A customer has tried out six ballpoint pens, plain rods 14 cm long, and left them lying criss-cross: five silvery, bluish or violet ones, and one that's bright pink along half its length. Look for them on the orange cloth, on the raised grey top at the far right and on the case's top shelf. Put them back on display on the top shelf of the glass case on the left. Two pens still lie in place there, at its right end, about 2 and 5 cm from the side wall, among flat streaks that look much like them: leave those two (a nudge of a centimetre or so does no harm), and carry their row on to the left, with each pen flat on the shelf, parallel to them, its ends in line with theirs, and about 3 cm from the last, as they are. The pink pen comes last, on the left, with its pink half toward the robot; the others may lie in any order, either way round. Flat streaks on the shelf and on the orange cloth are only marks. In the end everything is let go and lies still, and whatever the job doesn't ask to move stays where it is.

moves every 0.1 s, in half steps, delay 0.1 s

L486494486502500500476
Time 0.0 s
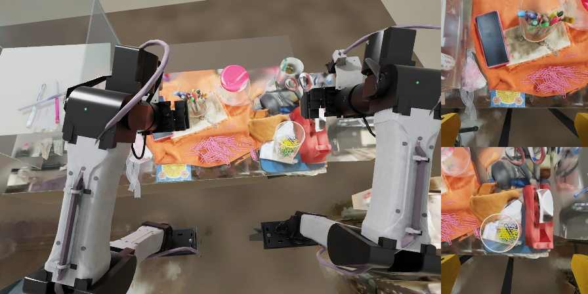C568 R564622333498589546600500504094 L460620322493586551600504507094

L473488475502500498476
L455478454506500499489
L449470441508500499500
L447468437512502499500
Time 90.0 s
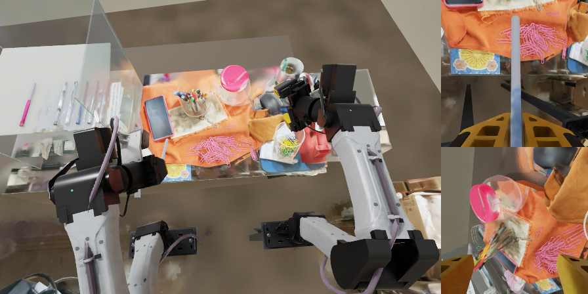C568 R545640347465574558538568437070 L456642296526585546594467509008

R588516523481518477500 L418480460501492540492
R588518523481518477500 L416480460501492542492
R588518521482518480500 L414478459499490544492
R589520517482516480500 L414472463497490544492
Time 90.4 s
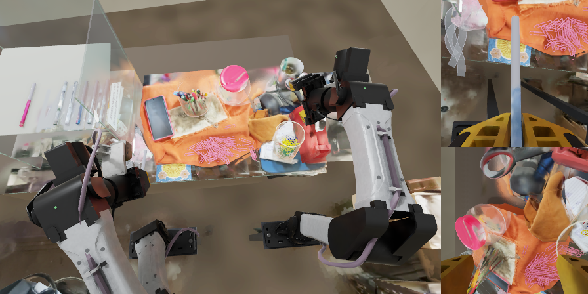C568 R559642351479584550536554424070 L443641287506590543597485519008

R589520515482516482500 L412466465497490542492
R587522515482516482500 L412456475499490538492
R587524513480516481500 L413448483502492534492
R588526509480514483500 L420442498505496529492
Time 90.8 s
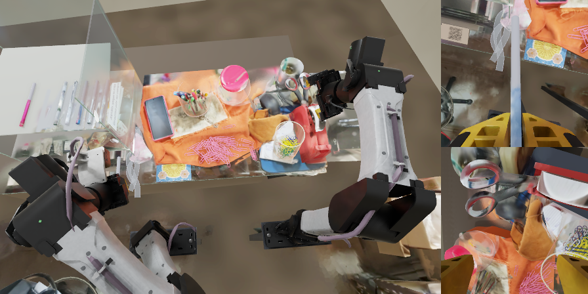C568 R571644354489589544533545417070 L432637283488590542596500528008

R590526507482514484500 L422440509509500525492
R590528505482514484500 L425438521511504522492
R586530504482514486500 L426436531516506520492
R586532502482512486500 L428436542520508517492
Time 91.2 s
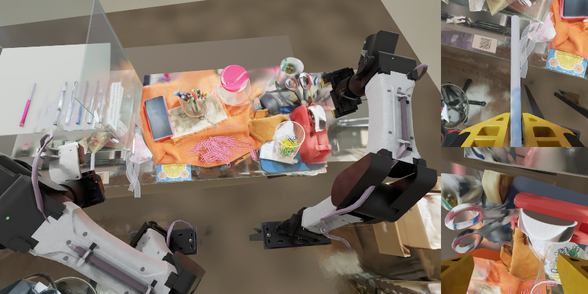C568 R584647357499593536528535411070 L421630283479588542595508530008

R587534500479512487500 L430436544520510515492
R587536498479512487500 L433442550521512513492
R585538498481512488500 L433446554521512511492
R583540496481512488500 L433456556521512507492
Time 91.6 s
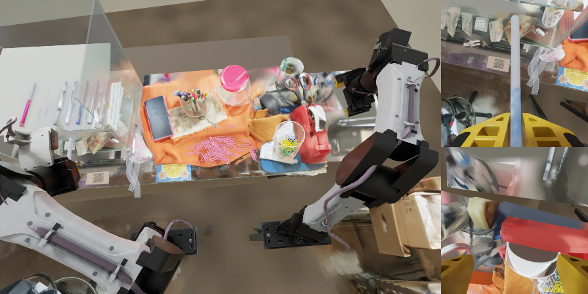C568 R598652359507596526522524406070 L408624292479584550596509526008

R583540494481512488500 L434458559521512507492
R584542492481510490500 L434464563519514506492
R582544490481510490500 L436468565517514506492
R580546490481510490500 L438474565517516506492
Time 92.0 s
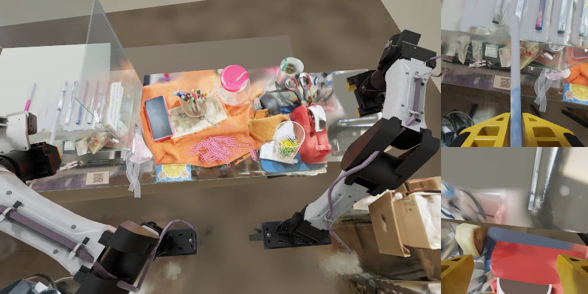C568 R611658359513597519517516403070 L397622301482581556598507521008

R576548489481510490500 L439476567518516504492
R572546489481510492500 L448478566518516504492
R566546488483510492500 L452480567517516506492
R560544489485508492500 L460482562517514506492
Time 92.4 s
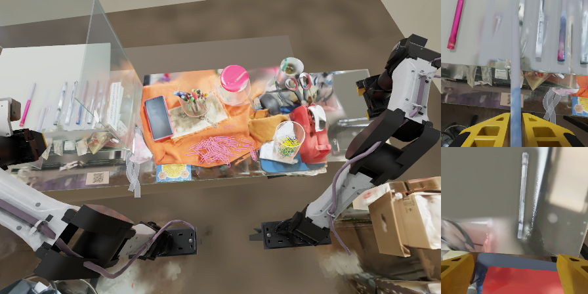C568 R622664360517598511512509401070 L387623310487578561599504515008

R552540488485506492500 L465482556515514506492
R537530490489504495500 L477480542513510506492
R531528490488504497500 L479482538511510505492
R527528489488504497500 L482480536511508505492
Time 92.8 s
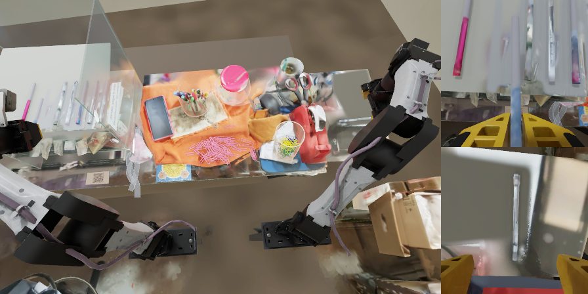C568 R627668360520598507510505401070 L383625316490577563599503511008

R527530489490504497500 L480482536511508505492
R522526487490504499500 L485482526509506505492
R520524486492504499500 L487480523509506505492
R520522488492504497500 L487478525509506507492
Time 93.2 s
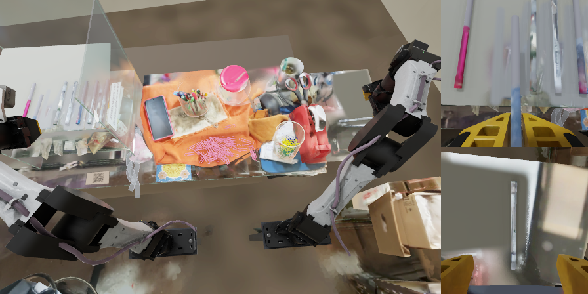C568 R630670360521598504508503400070 L380626319492576565600502509008

R520524488490504497500 L487482527509508505492
R519526490492502499500 L489484525509506505492
R517526490492504499500 L489484523509506505492
R517526490492504499500 L489482523509506505492
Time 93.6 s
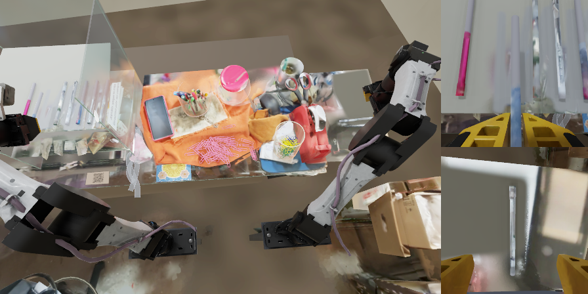C568 R631672360522598503508501400070 L379626321494575565600502507008

R515522490492502499500 L489482521509506505492
R514518488492502499500 L492482519509506505492
R512516487494502499500 L494480515509504507492
R510514487494502499500 L494478513509504507492
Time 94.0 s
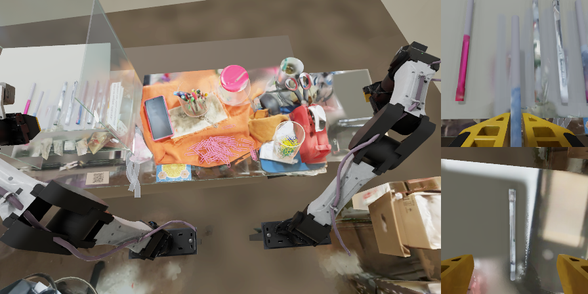C568 R632672361522597502508501400070 L379627322495575566600502506008

R510514487494502499500 L494478513507504507492
R510516487494502499500 L497480512507504505492
R507514489494502499500 L497482510505502505492
R503514490 L497490506
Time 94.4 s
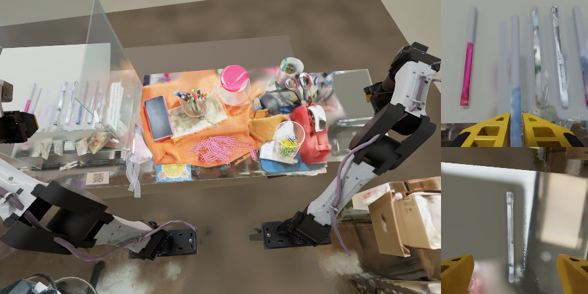C568 R633673360523597501507500400070 L378625323494573568600503505008

R501510494 L498494504
R498508496 L498498504
R497508496
R496508498
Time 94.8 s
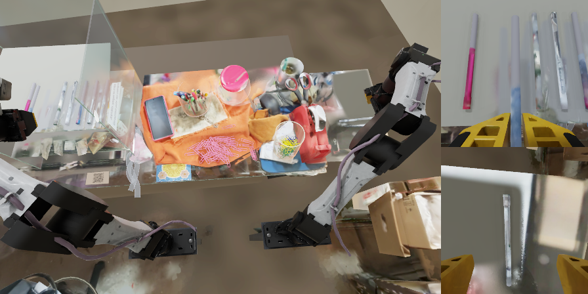C568 R633673360524597500506499400070 L378624323493573569600504505008

R496508498
R498504498
hold
hold
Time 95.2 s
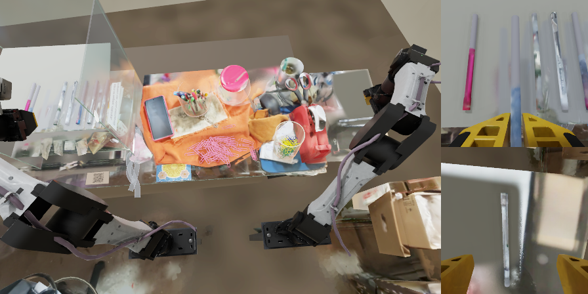C568 R633674359523597499506497400070 L378624324494573569600504505008

hold
hold
R505512509500500500460 L499506512
R510524515500500500460 L499512528
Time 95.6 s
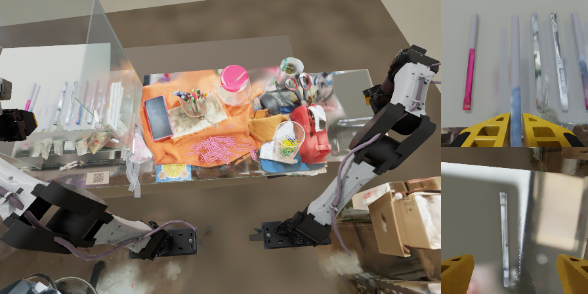C568 R633675359523597499506497400049 L378624324493572569600505504008

R514540520500500500475 L499522538
R517542524502500498493 L499532540497498496492
R515532524506498497500 L498540532495496495492
R512526518 L497544524495494493492
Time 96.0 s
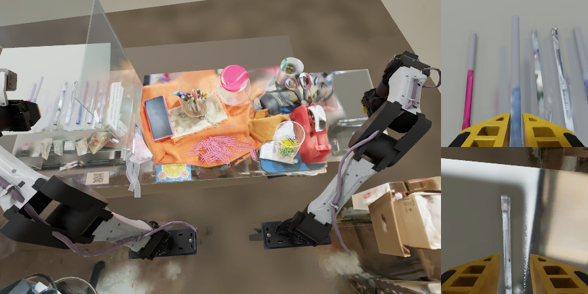C568 R635683362522597498507497400024 L377625333493570571600508502008

R505518507 L501542510493494491492
R502522500 L502546504491494491492
R502524502 L500546504491496493492
R502524502 L502546504491496493492
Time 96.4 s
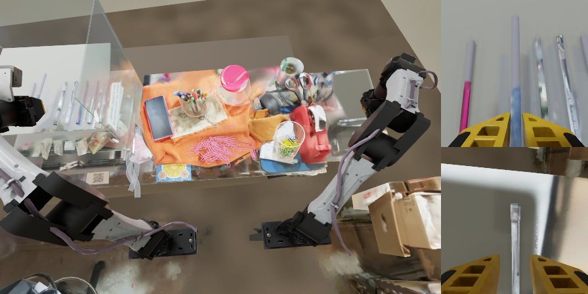C568 R635686363524597500507498400024 L377627335492570571600507503008

R500524500 L502546500493496493492
R500522500 L502546496493496493492
R500518500 L503540494493496493492
R500518500 L503534492493496495492
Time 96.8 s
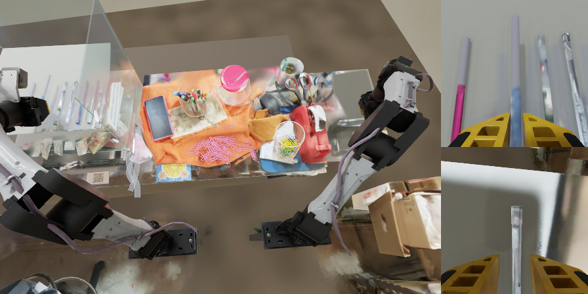C568 R636689363523597500507498400024 L377631337493570571600507504008

R500518500 L505532493493496495492
R500514500 L505530491493496495492
R500510500 L505524491495498495492
R500506500 L505520491494498497492
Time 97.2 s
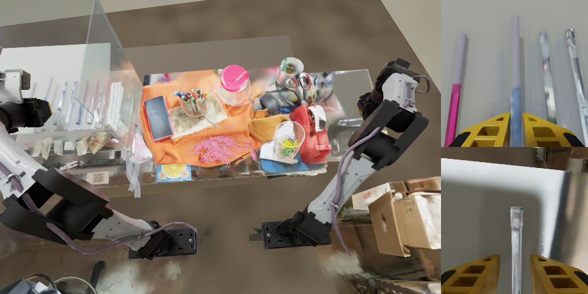C568 R636691363523597500507498400024 L377633337493571570600506504008

L505518491494498497492
L505518491495498495492
L505518489495498495492
L503514490
L503508492
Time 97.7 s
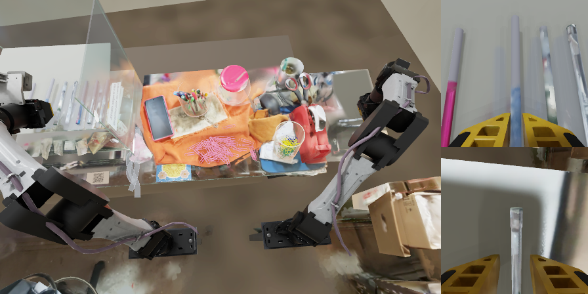C568 R636691363523597500507498400024 L377635337494572570600505504008

L501502494
L500498496
L500496496
L500496496
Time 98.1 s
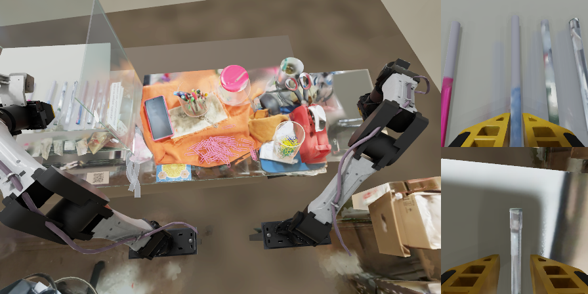C568 R636691363523597500507498400024 L377636337494572569600504504008

L500496496
L500496498
L502496498
L502496498
L500496498
L502496498
R498500502500500502476 L502496500500500502514
R498500502500500502476 L502496500500500502505
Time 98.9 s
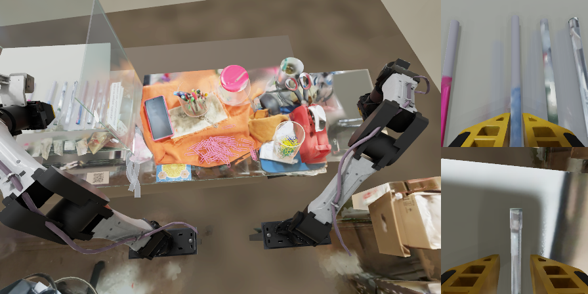C568 R636691363523597500507499400008 L377636336494573569600504505010

R500500498498500502493
R500500498498500500493
R500500500498500500493
hold
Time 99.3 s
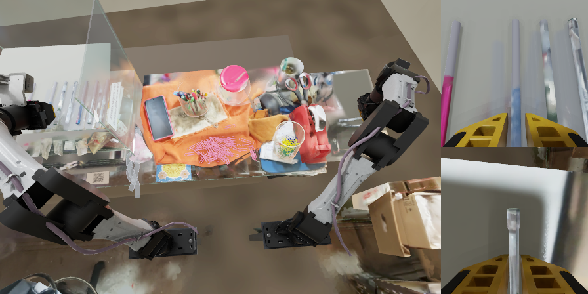C568 R636691363523597500507499400008 L377635336493573569600505505013

hold
R502478500502500496493 L500478500503500504500
R502458502507500495493 L500458500509500509500
R502438500511500493493 L498438502512500514500
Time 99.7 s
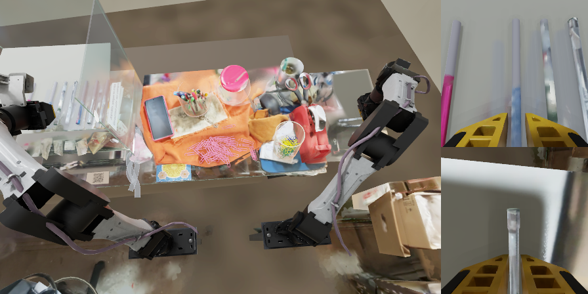C568 R636691363523597500507498400008 L378634336493572569600505505013

R502418500513500490493 L498422504514500518500
R500398500517500490493 L496420503516500518500
R500380502523498491493 L498426502514500516500
R492364503534494498493 L512436485511500509500
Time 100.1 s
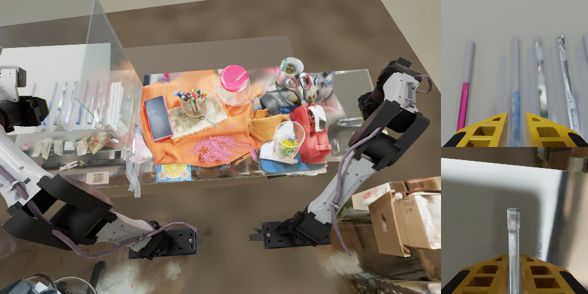C568 R635687363523597502507501400008 L378625335488568573599512505013

R484356500542490505493 L524444471510498503500
R484376500537490507493 L521454474508500503500
R469382504539486509493 L524466469508500499500
R451388506539480513493 L529484463503500492500
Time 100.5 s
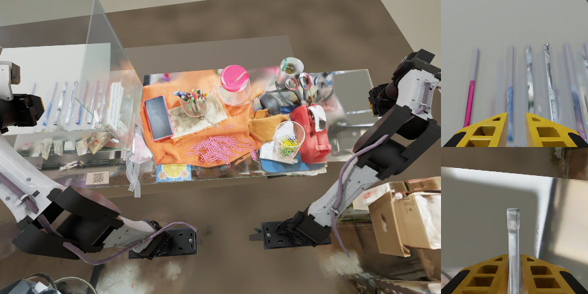C568 R635674362519597515509514401008 L382618331485565574599515507013

R449396506537482511493 L526494467501500492500
R439394507539480509493 L531492463503500492500
R429396505539480509493 L538494456501500492500
R441412505532484506493 L528496467501500492500
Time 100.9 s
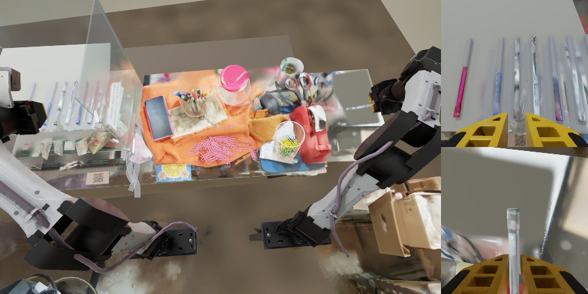C568 R626665362508595530515529406008 L389617323487567573599509509013

R435416506532482506493 L530494469503500494513
R425420505531482508493 L537498462503500492513
R407420503533478510493 L546502453501500490506
R396416508535476508493 L550496452503500492500
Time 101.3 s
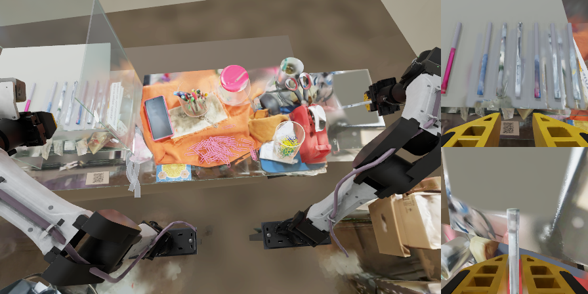C568 R618660361499592540518539410008 L396616316488568572599505511025

R388418509535474508493 L554496456503500494500
R386424506535476508493 L553500460501500492500
R389430503533476510493 L557502465501500492500
R389434499531478512493 L556504469503500490500
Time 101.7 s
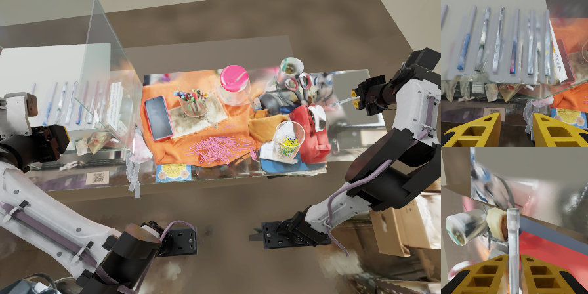C568 R604655361489586550525551418008 L406615307489569572599502513025

R389436499531478512493 L561504475503502488500
R388438496531480512493 L565504482504502486500
R386440492531480512493 L567504492506504485500
R387442488529480514493 L571506499506506483500
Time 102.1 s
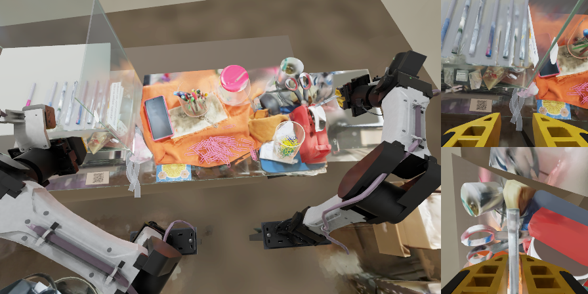C568 R591652361480580556529560425008 L416616302491568572599499513025

R387444486526480515493 L576508505504508480500
R389448487526478515493 L576508507505510478500
R389450483526478515493 L575510509503510476500
R390452479526478515493 L575510511503510474500
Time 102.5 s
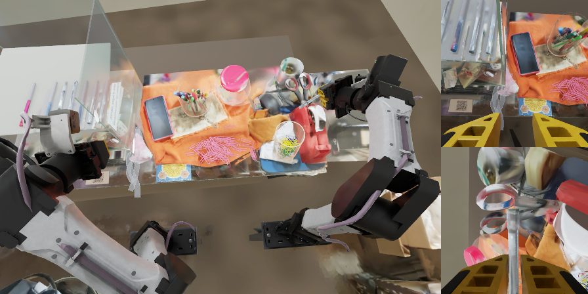C568 R575649360468572562533569436008 L430617301500567574599492507025

R390454477524478515493 L577512515501512472500
R390456475524478515493 L574512519502512470500
R391458473522478517493 L572514525500512468500
R391458471520478517493 L571516527498514466500
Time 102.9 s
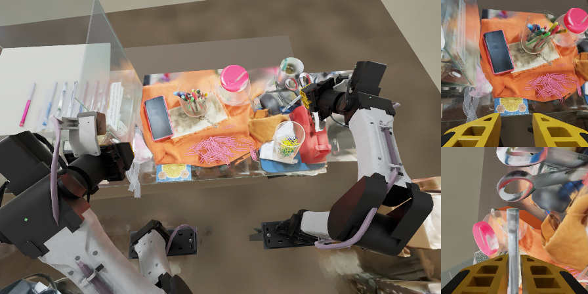C568 R561647359458565564535576445008 L442619302511565575599483499025

R393460469520478517493 L569522531494514465500
R395460467520476517493 L569522532490514465500
R398462463520476517493 L570522535488512464500
R398464463520476517493 L570522535488512464500
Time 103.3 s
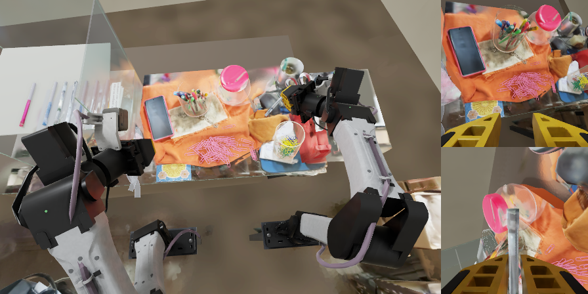C568 R545646357446556563536583457008 L455622307530562572594468488025

R398464459518476518493 L570526537486512466500
R398464457516476518493 L570528537484512466500
R401464456516476518493 L568528536482510468500
R403464456516478518493 L566530536480510469500
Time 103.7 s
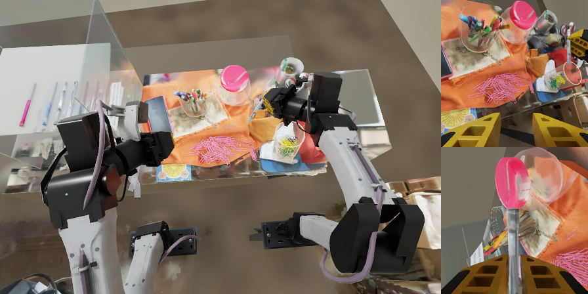C568 R530645354435548559535588468008 L466626313545559567587455482025

R409464455516478518493 L563526532481508474500
R415466453514480516493 L561526530483508476500
R425466455512482516493 L555524527485508478500
R437466458512484514493 L547524524484506480500
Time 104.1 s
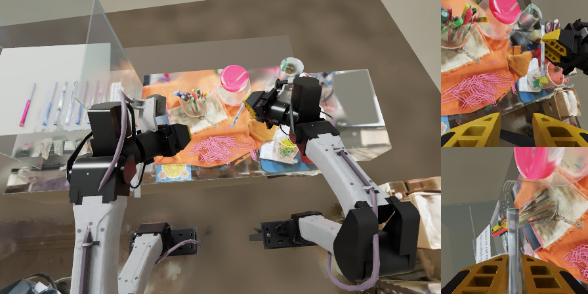C568 R516644350426540554532592477008 L476630318555557561580444480025

R458468465511488511493 L534518516488504486500
R464470467511490509493 L531516514487504488500
R466470468511490509493 L528514516491506489500
R466470468511490509493 L528516518491506491500
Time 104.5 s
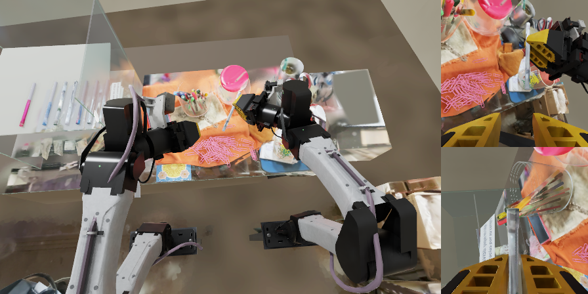C568 R511643348422536552530593480008 L480631319559556559577439481025

R477472471509494509493 L521516513491504493500
R479474473507494507493 L519514510493504495500
R479474473507494507493 L519512512495504495500
R477472473509494507493 L521514513495506495500
